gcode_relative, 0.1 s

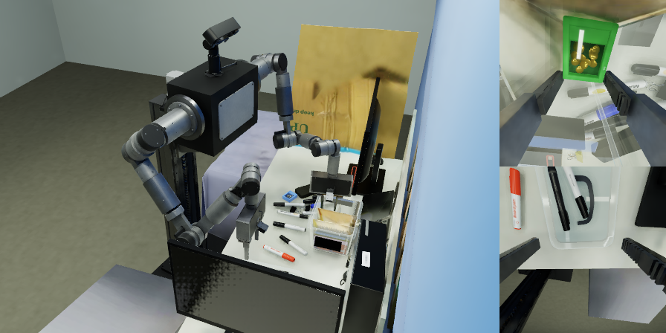R 381 -237 179, 1 0 -100, 21 -98 0, 91. L 470 208 61, 0 0 -100, -94 -35 0, 45. Base. Camera 981 -1209 1285, -44 70 -56, 85 53 0

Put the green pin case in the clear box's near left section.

T1 G91 G1 X0.0 Y0.0 Z0.0 A0.0 B0.0 C0.0 S92.0
T2 G91 G1 X0.4 Y0.1 Z0.0 A0.1 B-0.1 C-0.2 S55.2
